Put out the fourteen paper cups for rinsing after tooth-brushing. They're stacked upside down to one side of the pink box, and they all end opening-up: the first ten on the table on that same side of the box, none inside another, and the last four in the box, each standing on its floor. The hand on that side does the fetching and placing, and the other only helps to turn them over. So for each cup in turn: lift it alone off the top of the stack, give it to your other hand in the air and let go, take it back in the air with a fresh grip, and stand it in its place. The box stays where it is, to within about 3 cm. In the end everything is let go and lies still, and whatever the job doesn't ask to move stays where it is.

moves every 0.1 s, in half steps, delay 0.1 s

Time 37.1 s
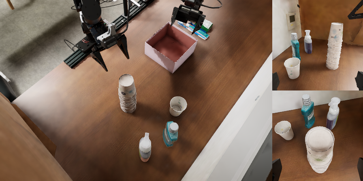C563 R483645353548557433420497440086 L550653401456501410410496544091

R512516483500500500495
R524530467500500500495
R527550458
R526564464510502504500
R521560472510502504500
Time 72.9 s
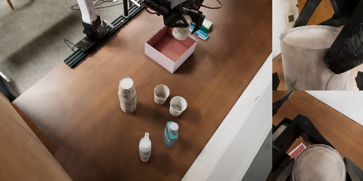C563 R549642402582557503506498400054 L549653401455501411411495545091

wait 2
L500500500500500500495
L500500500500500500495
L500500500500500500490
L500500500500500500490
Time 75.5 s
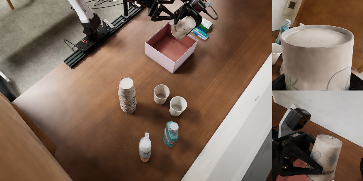C563 R535634408594531489492489401092 L550654401455502410427441535066

R477574497505544479500 L500500500575500649500
R478574494505544479500 L500500500575500649500
R478576488505546479500 L500500500577500651500
R478576485505546479500 L500502500577500651500
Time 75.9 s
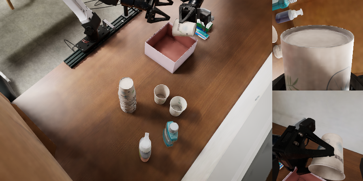C563 R533640412596508473473491404092 L550655401455502411496400500066

R496574473506542486500 L500500500555500608500
R517578462507536496500 L501502501535500566500
R515572464506528506500 L501502501518500533500
R513560471507518510500 L500500500511500517500
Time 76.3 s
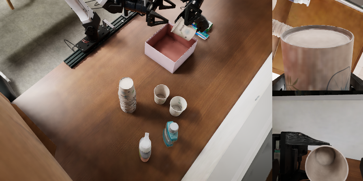C563 R536645411591497459459495409092 L549656401455502411538410479066

R512544475505512509500 L500500500507500510500
R518534475504508507500 L500500500503500506500
R518520478503506503500
R518508478503506500500
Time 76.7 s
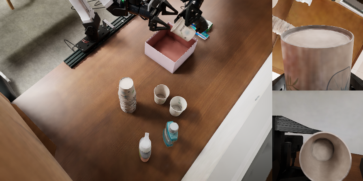C563 R538649410590501457457495410092 L549656401455503411542412476066

R516508479
R516510479
R515510478
R512510481
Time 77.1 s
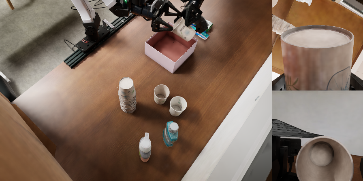C563 R541649408590501456456495410092 L549656401455503411542412476066

R507510485
R505510487
R503510489
R502510490
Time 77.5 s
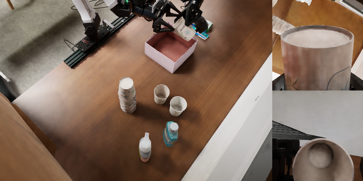C563 R542649407589501455455495411092 L549656401455502411542412477066

R502510493
R500506494
R500504497
hold
